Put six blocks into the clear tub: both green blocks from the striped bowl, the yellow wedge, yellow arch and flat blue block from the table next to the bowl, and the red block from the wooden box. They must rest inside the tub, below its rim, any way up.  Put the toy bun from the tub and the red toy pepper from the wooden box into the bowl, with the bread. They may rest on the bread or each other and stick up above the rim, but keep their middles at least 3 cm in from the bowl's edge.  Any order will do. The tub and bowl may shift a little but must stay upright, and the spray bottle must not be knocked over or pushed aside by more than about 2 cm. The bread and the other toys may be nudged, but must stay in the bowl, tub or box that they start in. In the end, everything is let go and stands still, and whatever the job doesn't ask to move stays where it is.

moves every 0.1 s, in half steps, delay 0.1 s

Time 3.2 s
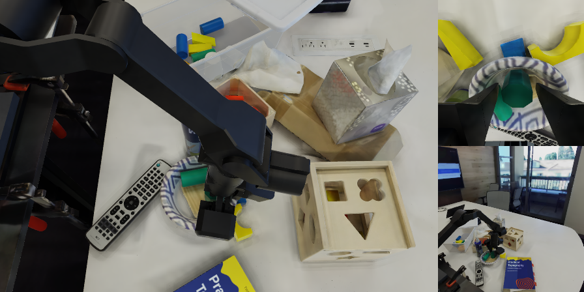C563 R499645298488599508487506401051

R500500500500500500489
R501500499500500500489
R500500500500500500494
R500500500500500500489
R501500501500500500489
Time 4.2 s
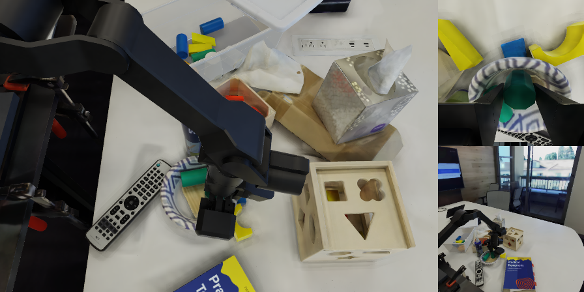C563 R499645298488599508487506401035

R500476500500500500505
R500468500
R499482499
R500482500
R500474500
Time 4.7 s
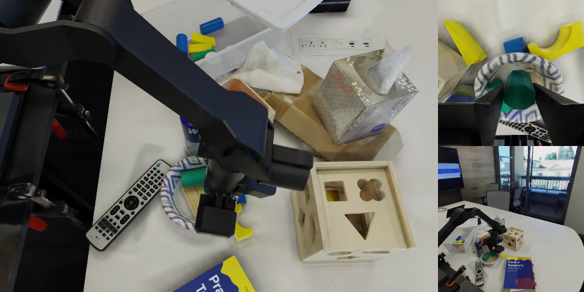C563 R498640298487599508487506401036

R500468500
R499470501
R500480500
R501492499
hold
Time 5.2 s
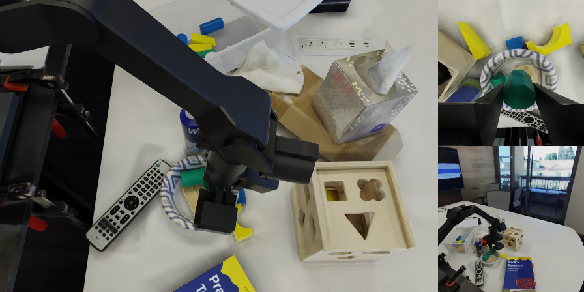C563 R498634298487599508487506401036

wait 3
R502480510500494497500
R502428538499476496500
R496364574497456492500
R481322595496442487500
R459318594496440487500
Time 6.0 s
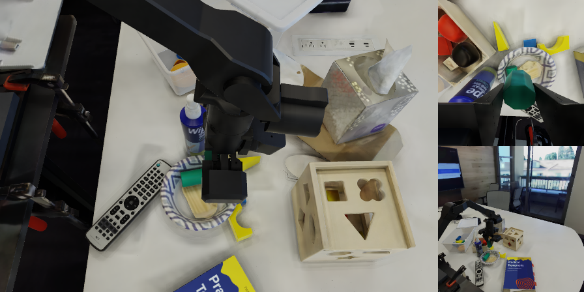C563 R499621305489599506502506400036

R448348577497448492500
R457402548497464494500
R481460520499486499500
R497492503
hold
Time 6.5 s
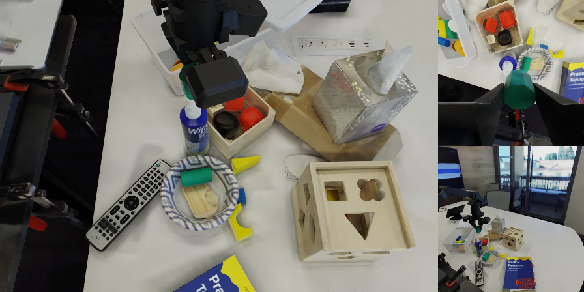C563 R491589321495600501539503408036

hold
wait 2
R502506510500494500500
R505522544500478500500
R506544589500460503500
R501566629500442506500
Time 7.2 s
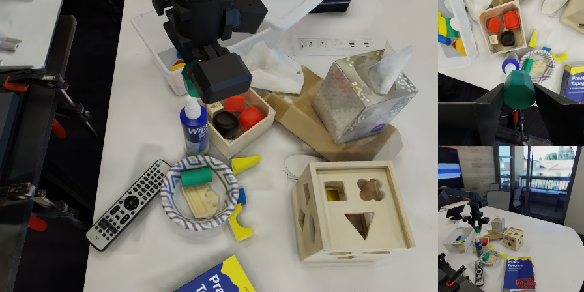C563 R492592327494600500547503412036

R488582660502430507500
R467594676502422507500
R444602679502418507500
R424604671500418508500
R411598653500424508500
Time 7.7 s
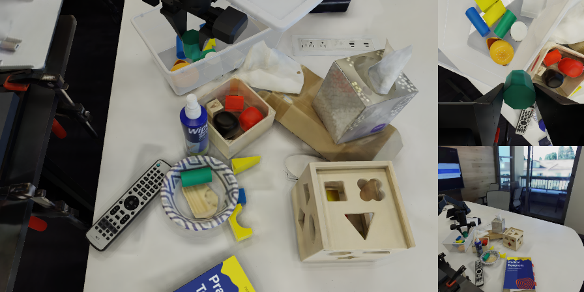C563 R484615367489599495590508457036

R411586625500436506500
R424566591501450504500
R453542552500470503500
R482516522501488501500
R497502503
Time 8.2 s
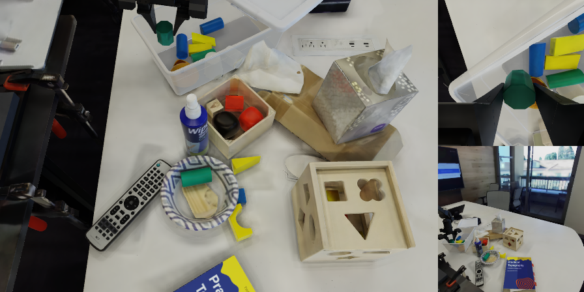C563 R467632391487599490599513499036

hold
hold
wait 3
R499504499501486501506
R497504500503474503500
R499508499504466504500
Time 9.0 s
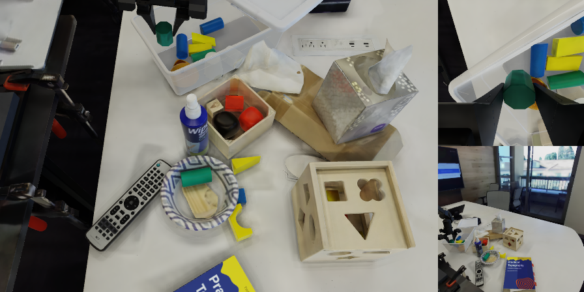C563 R466633390487599490599514505036

R499508499507464504500
R499512499506468503500
R500516497504470504500
R500522500503484503500
R503528500
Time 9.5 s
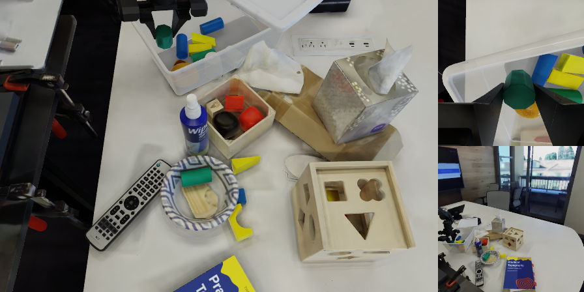C563 R466635390486599491593517532036

R503526500
R503522500
R503520500
R501512501499500499514
R500504500499500499512
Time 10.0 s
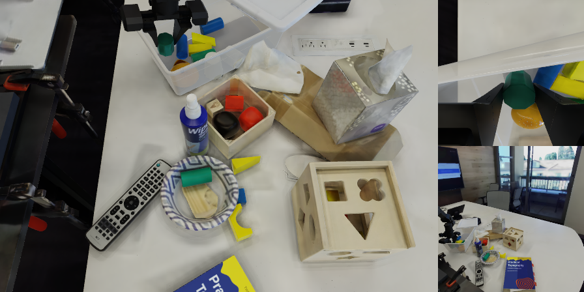C563 R466641390485599491593517533038

R503500500501500499507
hold
hold
hold
hold
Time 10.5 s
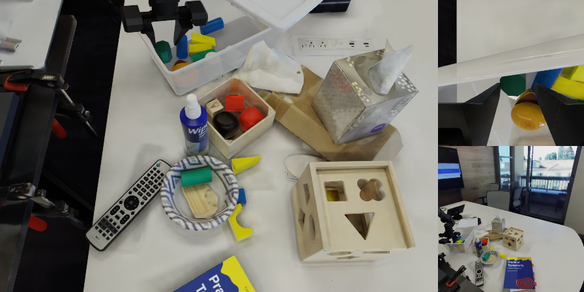C563 R466641390486599492593516533047

R501488499
R499476499
R501468499
R500478497
R504482493499498501495
R508484486500496500495
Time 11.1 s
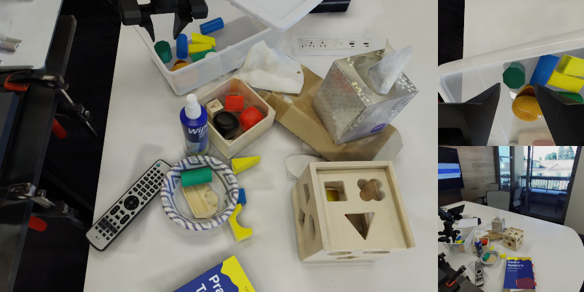C563 R466636390486599492593516533046

R512480481500496500492
R512480481500496500492
R512482484500498500492
R514492483500494503492
R515502481499492507492
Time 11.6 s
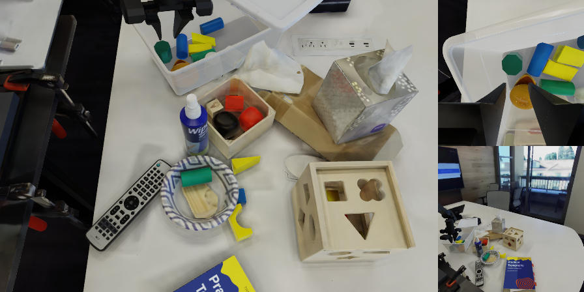C563 R469632386486599492592516536028

R517506483499490507492
R517506483499490504492
R512506484499490504492
R511506486499492504495
R511504488500494503495
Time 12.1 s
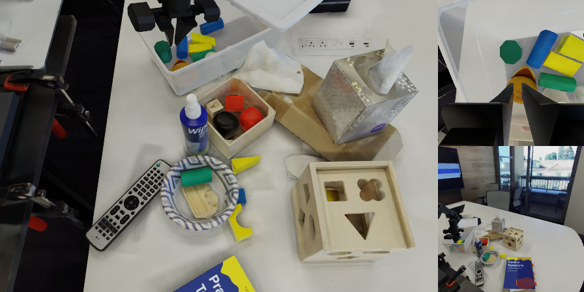C563 R473633382482598489588521543007

R510504490499494501496
R508504491497496503500
R508504491499496504500
R508504491
R508504491500496503506
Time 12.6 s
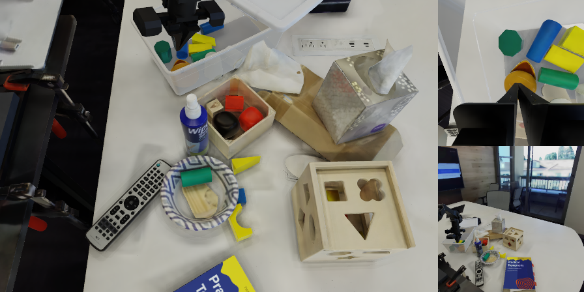C563 R475634380480597487586524546000

R505504491499496501500
R504502496499496501500
R506504494499496501500
R507504493500496503500
R505504491
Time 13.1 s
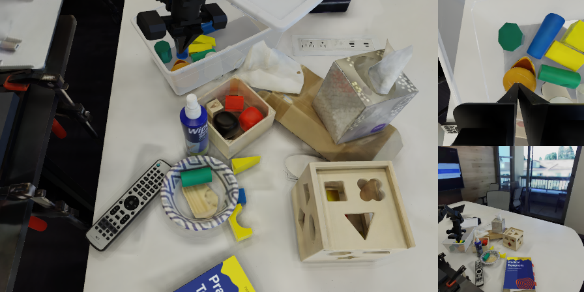C563 R477635378479597486584525549000

R507502493499496501500
R507502493
R507502493500496503500
R507504493500496503500
R504502496
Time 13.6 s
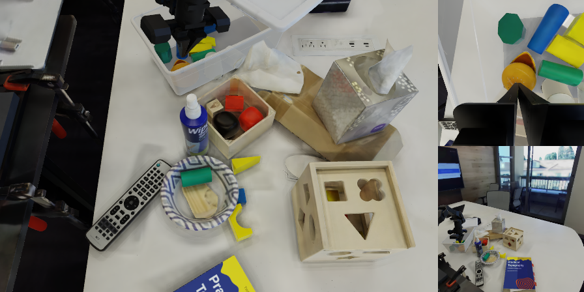C563 R478635376477596485582527551000

hold
hold
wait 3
R496506490499500501500
R494510480497500503500
R491512475497500506500
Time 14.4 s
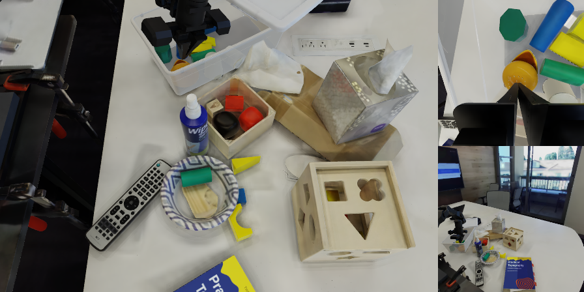C563 R478636375476596484581528552000

R494512475497500506500
R495520485
R498526493
R497528497
R497522500
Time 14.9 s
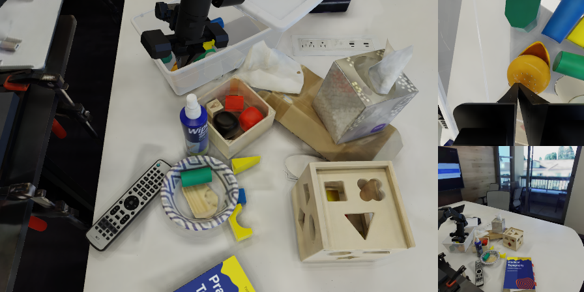C563 R477641370473595483580531551000

R500518497
R506512506500500497500
R510508515501500496500
R515502522504500493500
R516502524504500493500
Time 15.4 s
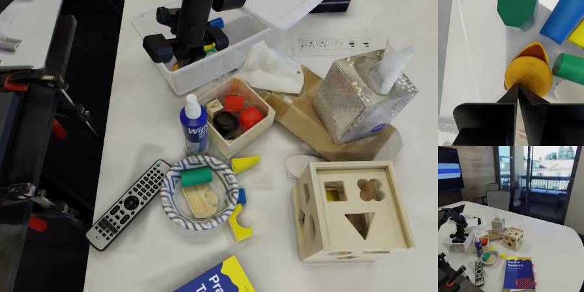C563 R478643372475595483580530552000

R515504522506500494500
R515502525506500494500
R513504524503502494500
R513504524503500494500
R510500521503500494500
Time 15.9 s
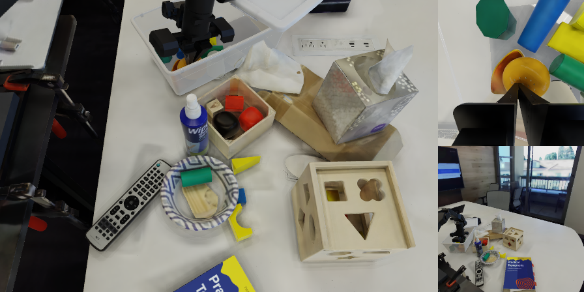C563 R482643377480597486582524552000

R507498518504500496500
R500494514
R496492510
R497494503500502500540
R499496501500502500540
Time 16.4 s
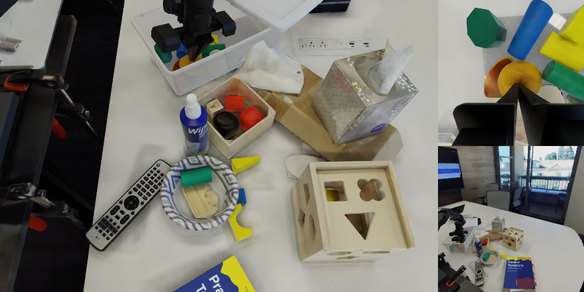C563 R483643381483598489582520553005

R499500501500500500540
R500500500500500500540
R500500500500500500537
R501500501500500500523
hold
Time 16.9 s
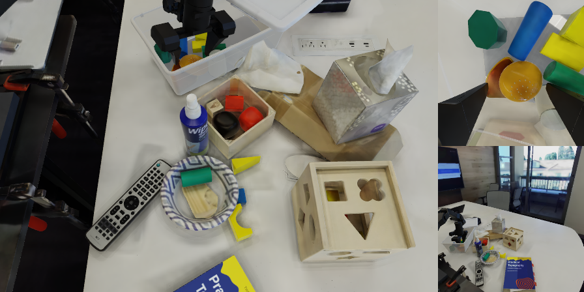C563 R483643381483598488582520553084

hold
hold
hold
R507500504501500496500
R513504510503500494500
R510504507
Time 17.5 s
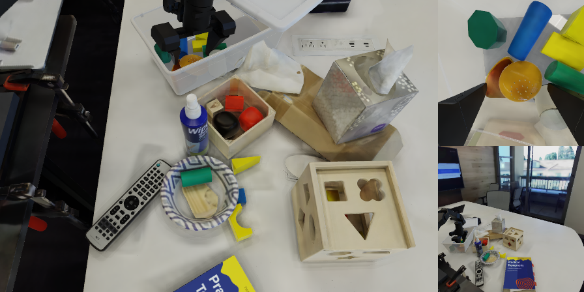C563 R483643381484598489583520553086

R514500508504500496500
R514500508
R513502507503500497500
R509500505
R506502506503500497500
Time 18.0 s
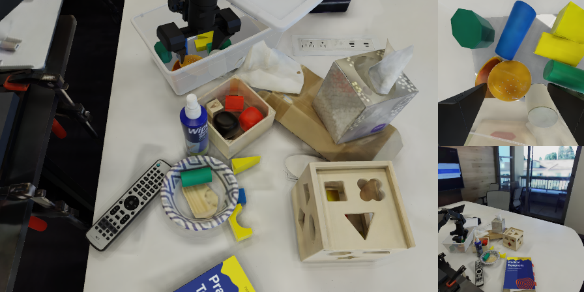C563 R486643383487599491583516553086

R509500505
R509502508
R511500508501500496500
R507500504
R493492496500498500500
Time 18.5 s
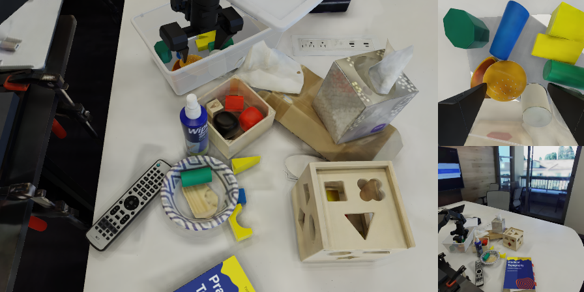C563 R488644384489599492584514553086

R486484489497498503500
R486486489
R493494496
hold
hold
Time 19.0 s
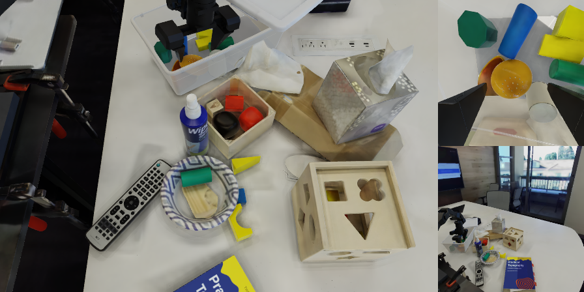C563 R486641383488599491583515553086

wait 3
R499504496499486501500
R493508490497470503500
R493512487496462504500
R493516487496464504500
R498522493497480503500
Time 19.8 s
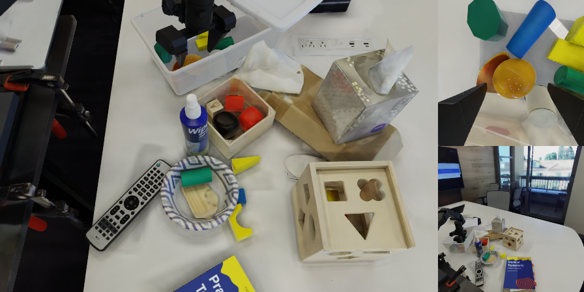C563 R485643382488598488571517568086

R499526496499494501500
R501520499
R500518500
R500520500
R501514499500500500494
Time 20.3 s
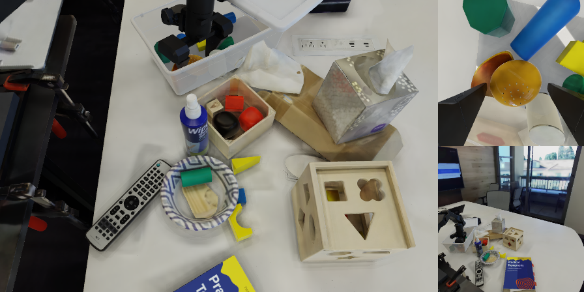C563 R484648381487598486566519572086

R500506500500500500494
R500502500500500500488
R500500500500500500488
R500500500500500500488
R500500500500500500488
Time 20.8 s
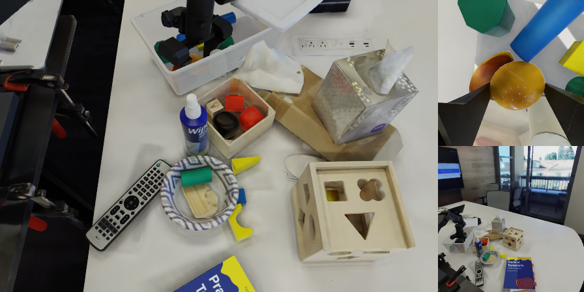C563 R484649381487598486566519572070

R500500500500500500488
R500500500500500500488
R500500500500500500488
R500500500500500500494
R500500500500500500494
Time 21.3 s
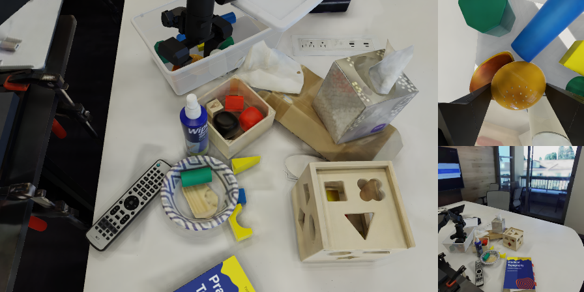C563 R484649381487598485566519572067

R500488500500500500494
R500478500500500500504
R499470499
R500478500
R500482497
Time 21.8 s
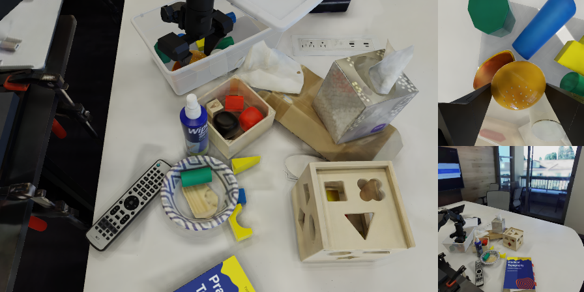C563 R485645381488598486567519572068

R501474496503502497500
R501468496503504497500
R500468494501506499500
R501474496
R501474493503506497500
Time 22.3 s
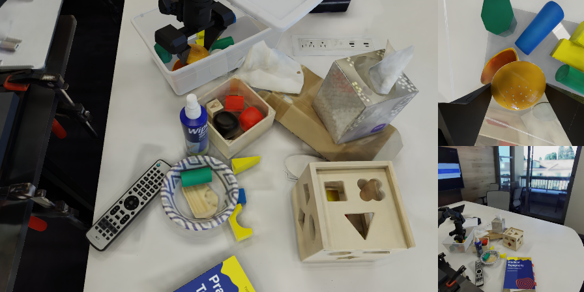C563 R485640380489599487568517571068

R500474492504506496500
R500472489504508496500
R501470490506508494500
R501468490506508494500
R501470490504510496500
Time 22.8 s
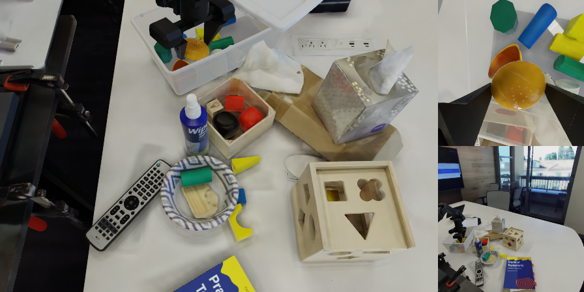C563 R485633377492599490573513567068

R500482494503506497500
R503480494503506497500
R501474493504506496500
R501470490506508497500
R500472489506508497500
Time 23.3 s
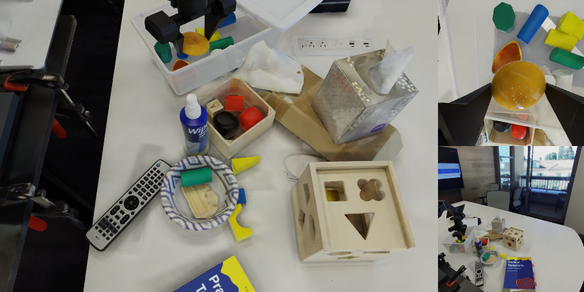C563 R485627376494600493577509564068

R503470491504508496500
R501478493503506497500
R500488497
hold
hold
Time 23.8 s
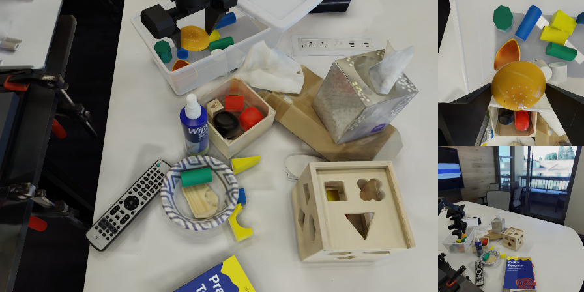C563 R485622374497600496580505559068

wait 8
R510490484
R527466443501504499500
R544434387503506497500
R549408339503508497500
R536398313501508499500
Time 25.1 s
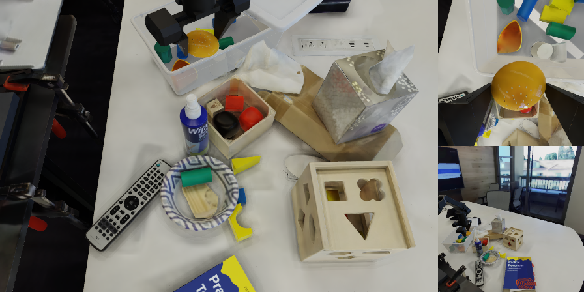C563 R492612359498600498582503557068

R513398307503510497500
R491412325503508497500
R477432362501506499500
R480456417
R491482469
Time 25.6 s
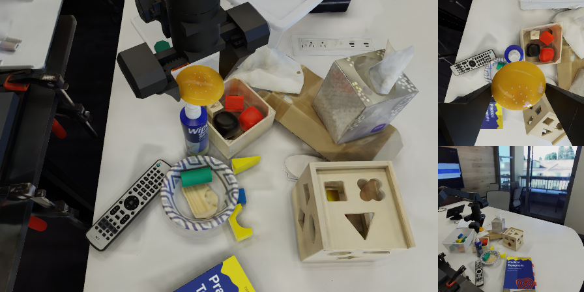C563 R492591318499600500586501551068

R499496496
hold
hold
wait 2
R503510497
R513534490501502499500
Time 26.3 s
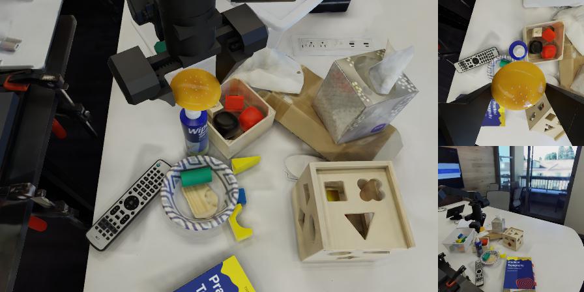C563 R492589316499600500586500551068

R521566476501504499500
R528594463504506499500
R526614453504506499500
R517630447504506499500
R509634445503506497500
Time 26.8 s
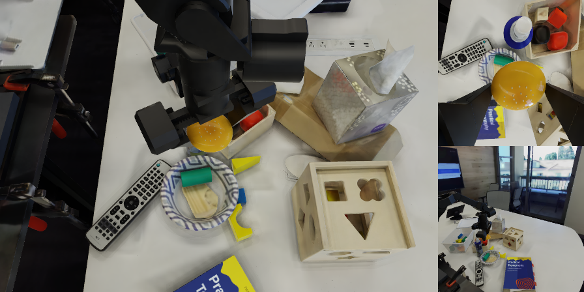C563 R496607309501600503588498548068

R499630446504506496500
R489616451504506496500
R484598459503506497500
R482574469
R487546482501502499500
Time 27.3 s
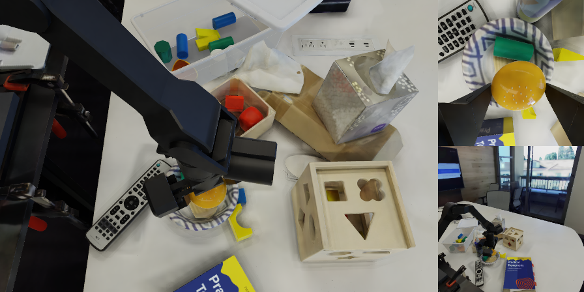C563 R495639296504600506590494542068

R493518493
hold
hold
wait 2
R504510499497500500506
R504522499
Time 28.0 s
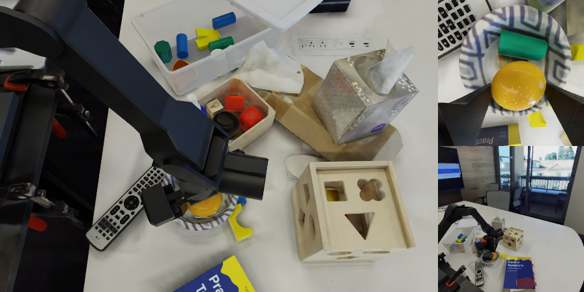C563 R493643294504600506590493542068

R506522497
R504518499
R503508500499500499514
R501502499499500499512
R500500500499500499507
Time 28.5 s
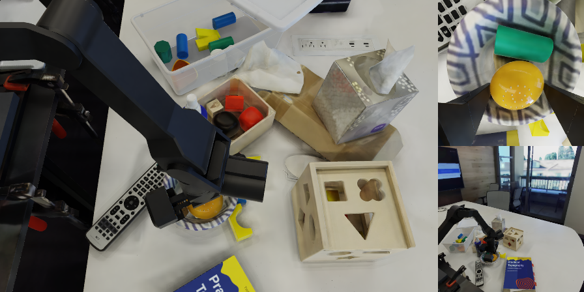C563 R494647294505600505590493542078

hold
hold
hold
hold
R503488497500500500495
R506476497500500500495
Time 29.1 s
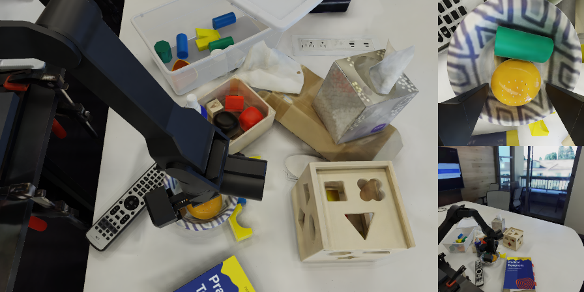C563 R494647294505600505590493543079

R503470497500500500492
R500470497500500500492
R501478499500500500492
R508488491497502500496
R518492484497502497495
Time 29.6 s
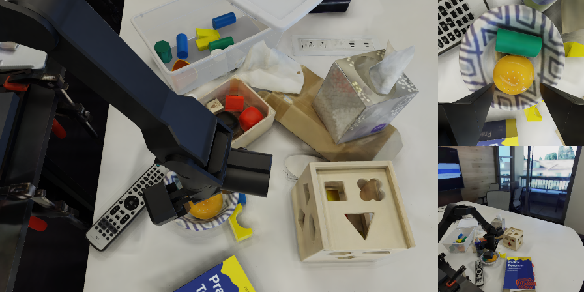C563 R495640294505600505590493542063

R522492480
R521494478499502499505
R519494480497502497500
R519494480
R518492481497502497500
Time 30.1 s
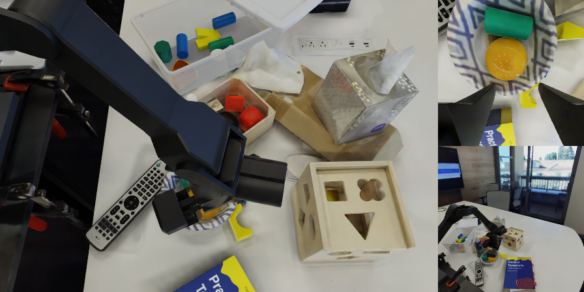C563 R500639290507600503591492541060

R511496488
R507502490
R510506490499500499500
R511506488
R511504488499502499500
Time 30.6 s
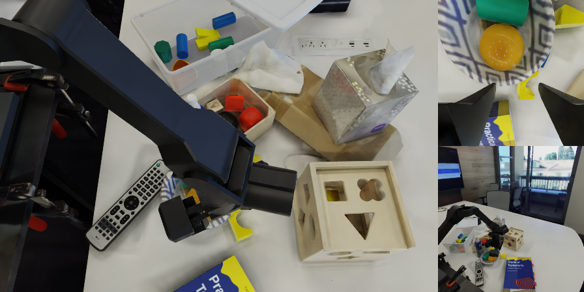C563 R503638286509600501591491540060

R511504488
R510504490499502499500
R508504494
R508502494497500497500
R507502493
